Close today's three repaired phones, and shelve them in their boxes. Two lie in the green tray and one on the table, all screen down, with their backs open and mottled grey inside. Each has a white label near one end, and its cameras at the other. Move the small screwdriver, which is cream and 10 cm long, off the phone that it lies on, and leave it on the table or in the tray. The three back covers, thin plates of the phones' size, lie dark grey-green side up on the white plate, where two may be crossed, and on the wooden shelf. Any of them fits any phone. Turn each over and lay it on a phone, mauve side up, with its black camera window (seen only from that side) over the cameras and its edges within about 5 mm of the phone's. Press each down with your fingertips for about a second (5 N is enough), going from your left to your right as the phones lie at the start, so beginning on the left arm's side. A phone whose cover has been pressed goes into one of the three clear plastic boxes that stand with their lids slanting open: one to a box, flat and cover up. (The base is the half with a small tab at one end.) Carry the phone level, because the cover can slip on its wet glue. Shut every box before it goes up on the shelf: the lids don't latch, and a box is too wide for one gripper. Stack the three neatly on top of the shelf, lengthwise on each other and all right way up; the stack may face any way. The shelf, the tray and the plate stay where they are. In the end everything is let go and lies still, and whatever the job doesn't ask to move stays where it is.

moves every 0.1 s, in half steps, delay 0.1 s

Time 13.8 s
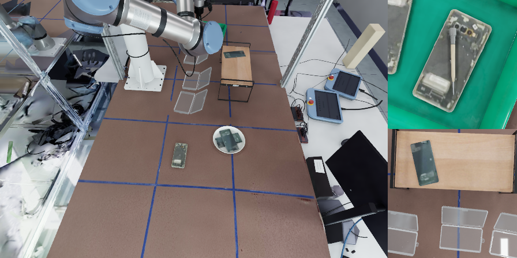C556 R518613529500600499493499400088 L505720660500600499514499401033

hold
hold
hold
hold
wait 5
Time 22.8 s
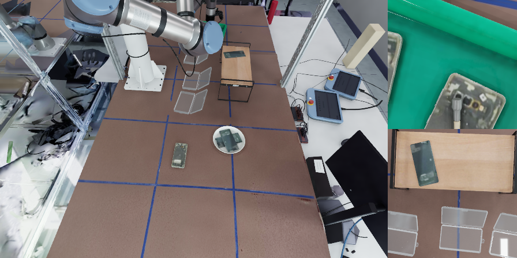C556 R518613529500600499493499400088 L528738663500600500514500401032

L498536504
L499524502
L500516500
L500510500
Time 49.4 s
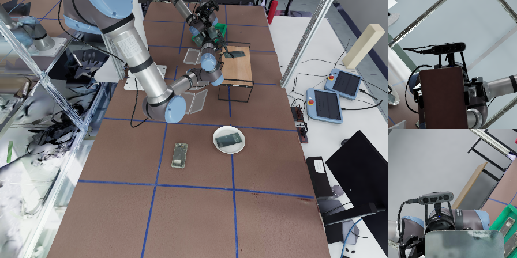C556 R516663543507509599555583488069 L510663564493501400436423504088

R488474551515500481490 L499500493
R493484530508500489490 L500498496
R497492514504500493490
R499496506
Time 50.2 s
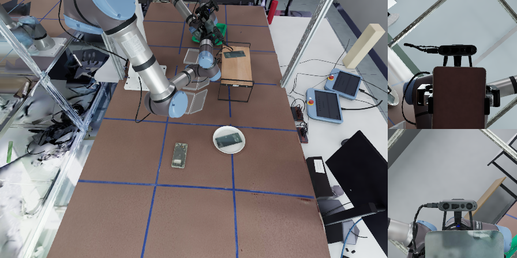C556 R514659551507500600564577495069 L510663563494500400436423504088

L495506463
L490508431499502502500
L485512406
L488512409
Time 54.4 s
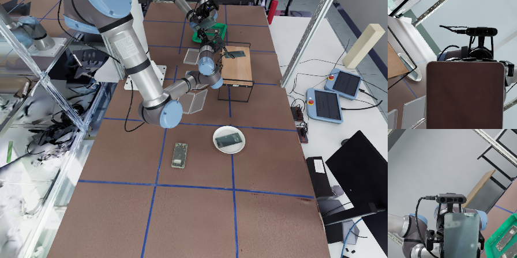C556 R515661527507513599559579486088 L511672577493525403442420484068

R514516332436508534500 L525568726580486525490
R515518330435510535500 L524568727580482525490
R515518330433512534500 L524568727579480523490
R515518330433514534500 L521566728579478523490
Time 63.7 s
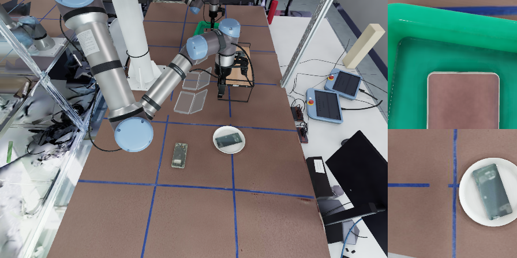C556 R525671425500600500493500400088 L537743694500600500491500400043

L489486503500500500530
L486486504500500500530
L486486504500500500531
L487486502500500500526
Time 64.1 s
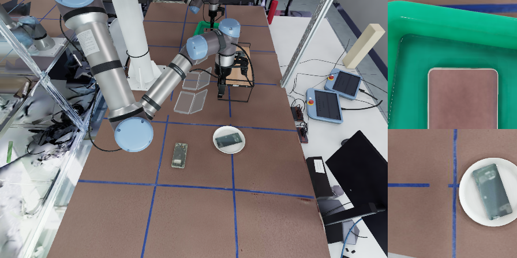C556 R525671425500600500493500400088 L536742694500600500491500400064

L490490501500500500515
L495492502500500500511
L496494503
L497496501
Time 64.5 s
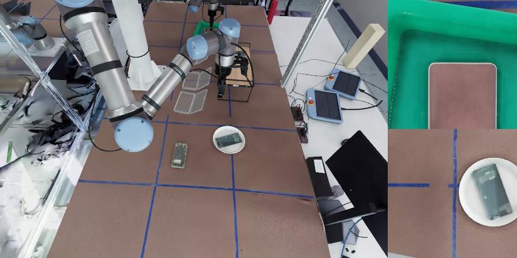C556 R525671425500600500493500400088 L535741694500600500491500400085

hold
hold
hold
hold
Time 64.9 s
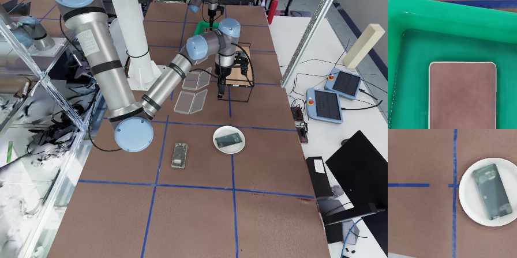C556 R525671425500600500493500400088 L534740694500600500491500400084

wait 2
L509508500
L516514500
L528526499
L536532497
L531534497
L524532497
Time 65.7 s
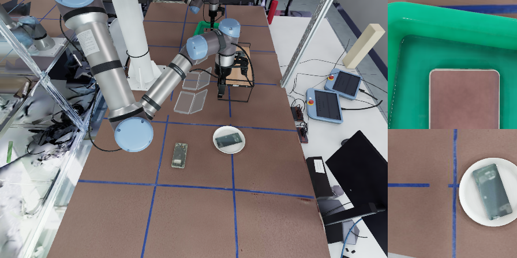C556 R525671425500600500493500400088 L537742694500600500491500400084

L515524497
L508516498
L504510497500502500467
L501506498500502500467
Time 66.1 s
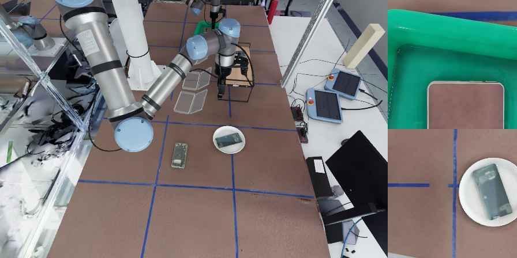C556 R525671425500600500493500400088 L539745694500600500491500400084

L501504498500502500467
hold
L501500498500500500479
L500500500500500500483
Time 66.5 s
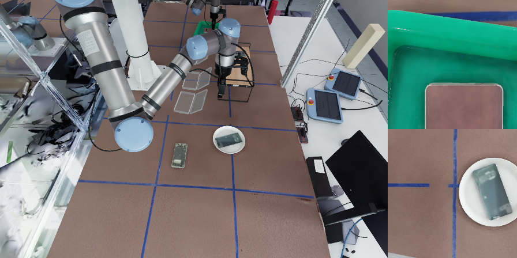C556 R525671425500600500493500400088 L539746694500600500490500400069

L500500500500500500483
L500500500500500500483
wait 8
L498484499
L498470499
L498434499
L499400502
L496374498500502500490
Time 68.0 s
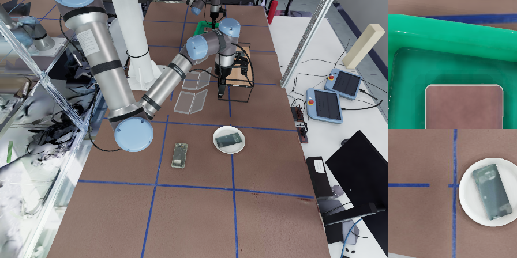C556 R525671425500600500493500400088 L539743693500600500490500401069

L495360493
L483366473500514500490
L474378452500524500490
L456404417500542500490
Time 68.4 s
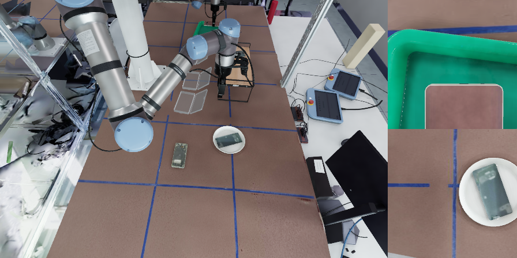C556 R525671425500600500493500400088 L539728692500600500488500401069

L441428386500558500490
L427454358500572500490
L416474336500582500490
L410484323500590500490
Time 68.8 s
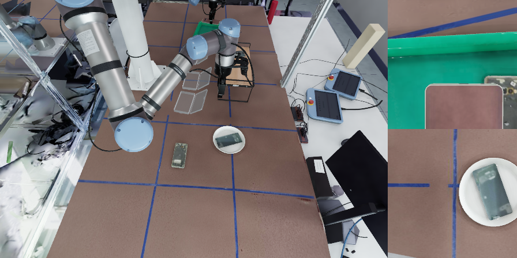C556 R525671425500600500493500400088 L533719680500600500466500406069

L406490314500594500490
L403494310500596500490
L403494310500596500490
L402494308500596500490
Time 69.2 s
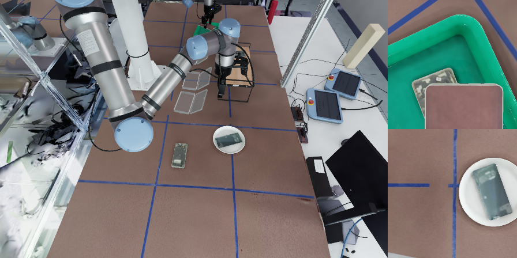C556 R525671425500600500493500400088 L523718658500600500433500425069

L402494308500596500490
L402494308500596500490
L402494308500596500490
L404496309500596500490
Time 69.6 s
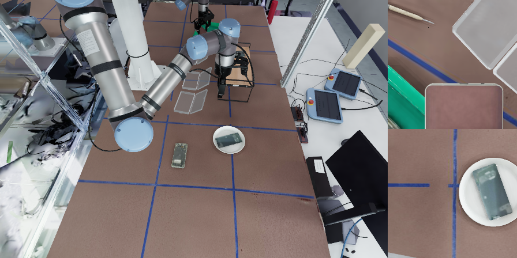C556 R525671425500600500493500400088 L511718634500600500409500458069

L404496309500596500490
L410506323500588500490
L418514337499582502490
L433536368499564502490
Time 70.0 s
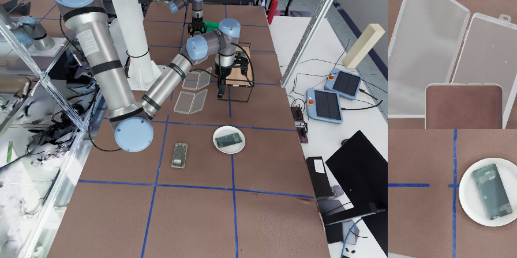C556 R525671425500600500493500400088 L500719612500600500400500496069

L446554395500550500490
L461574429500532500490
L474588452500518500490
L484580471500510500490
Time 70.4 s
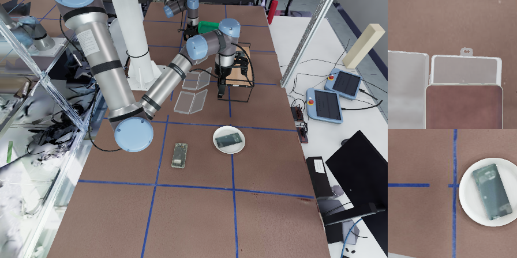C556 R525671425500600500493500400088 L493725598500600500402500519069

L489568483
L493546492
L497526496
L498514499
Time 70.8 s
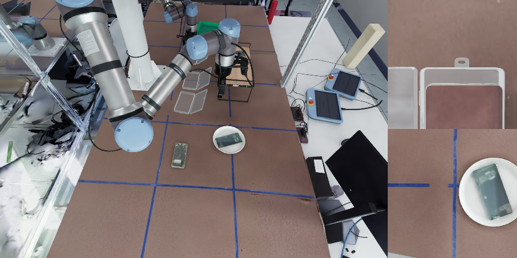C556 R525671425500600500493500400088 L492733595500600500402500522069

L500504500
hold
hold
hold
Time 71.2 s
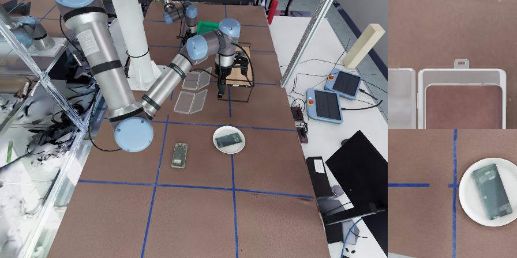C556 R525671425500600500493500400088 L491735595500600500402500522069

L501506503
L501514503
L500524504
L500532504
L500538504
L500542504
L500544504
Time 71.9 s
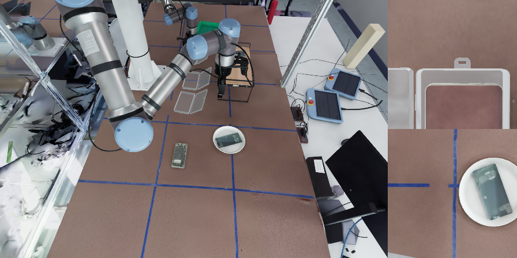C556 R525671425500600500493500400088 L492738595500600500402500522069

L501544503
L499540502
L500534500
L500522500500500500514
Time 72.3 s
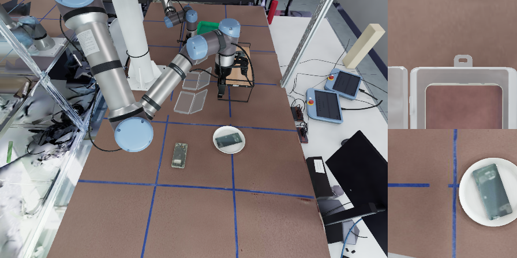C556 R525671425500600500493500400088 L492743595500600500402500522069

L500514500500500500505
L500506500500500500505
L500504500500500500505
hold
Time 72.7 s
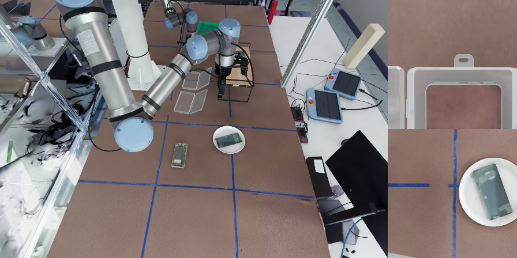C556 R525671425500600500493500400088 L492745596500600500402500522074

hold
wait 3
L500486500
L500472500
L503444499500500500510
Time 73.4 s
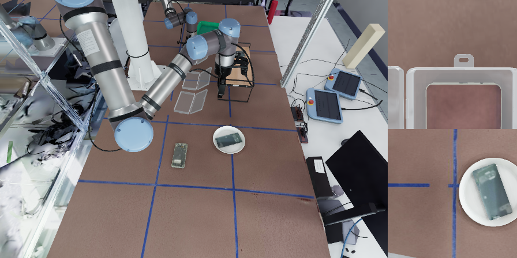C556 R525671425500600500493500400088 L491745595500600500402500522074

L508420498500500500510
L530404498500500500514
L551394498500500500514
L580396496500500500507
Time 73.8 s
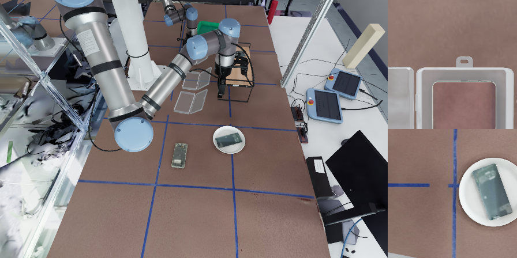C556 R525671425500600500493500400088 L493737595500600500402500522082

L601400494
L623424487
L638444482
L620488481
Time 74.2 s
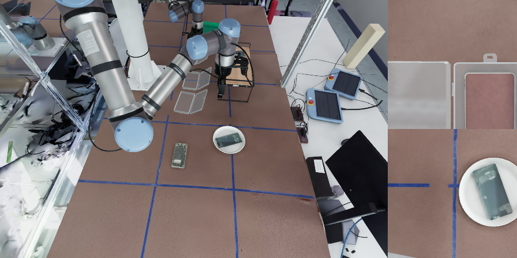C556 R525671425500600500493500400088 L504726594500600500402500522088

L597526485
L563564489
L537592495
L509580500
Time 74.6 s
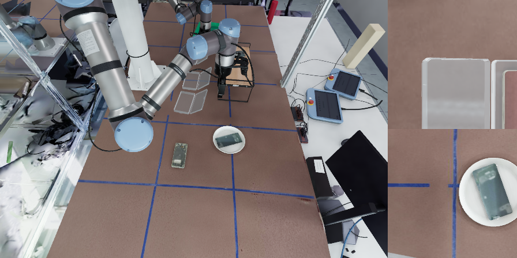C556 R525671425500600500493500400088 L516728592500600500402500522088

L486562504
L472522505
L463492509
L455468512
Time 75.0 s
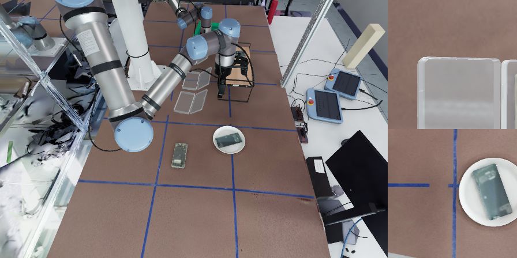C556 R525671425500600500493500400088 L516735592500600500402500522088

L450452512
L442446514
L434446516
L421450519
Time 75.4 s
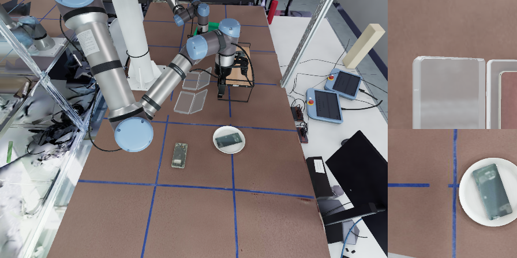C556 R525671425500600500493500400088 L510731593500600500402500522088

L411456522
L395474525
L383490527
L377516529
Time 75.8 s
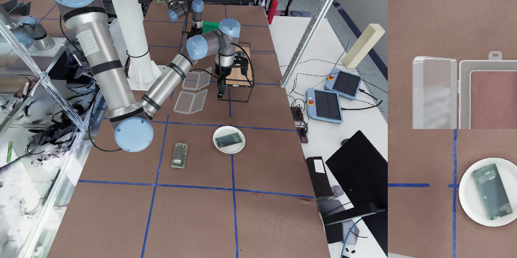C556 R525671425500600500493500400088 L500726596500600500402500522088

L375536530
L384562525
L394582524
L420586518
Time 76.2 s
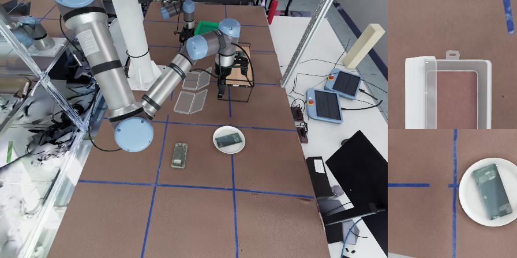C556 R525671425500600500493500400088 L485730599500600500402500522088

L441586516
L462570511
L477554508
L487536507
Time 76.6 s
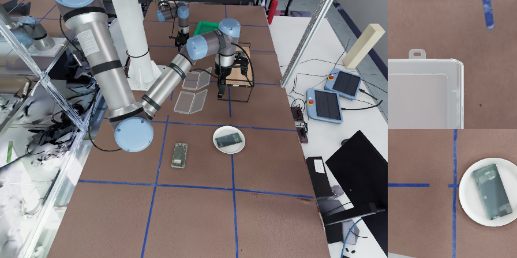C556 R525671425500600500493500400088 L477739600500600500402500522088

L494522503
L496512503
L498506504
hold
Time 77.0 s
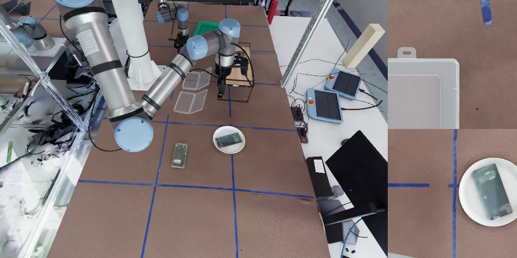C556 R525671425500600500493500400088 L476743601500600500402500522088

hold
hold
hold
L500502500
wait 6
L500500500
hold
hold
hold
hold
L499502502
L499504502
hold
hold
hold
hold
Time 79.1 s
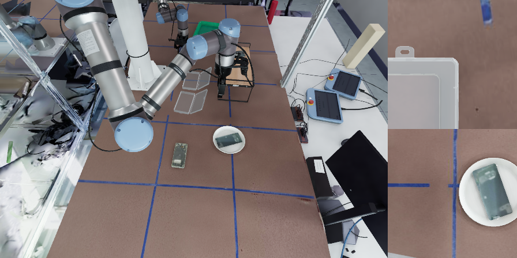C556 R525671425500600500493500400088 L476744601500600500402500522088

R500504496 L500488500
R499510493 L500476500
R501522485500496500500 L502440501498500499500
R501536478500494500500 L504408497
R500554466500490500500 L520376493478498502500
R501570457500486500500 L535354485462496502500
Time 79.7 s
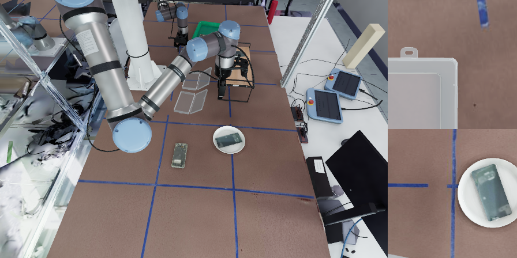C556 R525673424500600500494500400088 L476738601500600500402500522088

R500588445500482500500 L554346477440494506500
R500600436500480500500 L569340469424492506500
R502610430500478500500 L578340465411492508500
R502616426500476500500 L584338464406492510500
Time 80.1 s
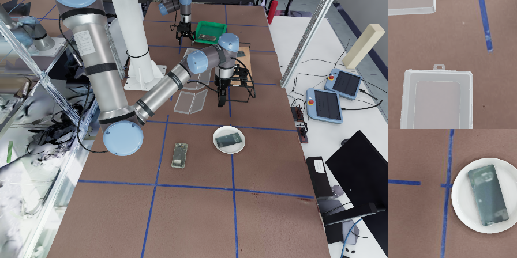C556 R526682418500600500501500400088 L482721598498598478402503519088

R501620423500476500500 L586340467403494511500
R501622423500476500500 L587338470403494511500
R501620423500476500500 L588338473403496511500
R500618425500476500500 L588338473402496513500
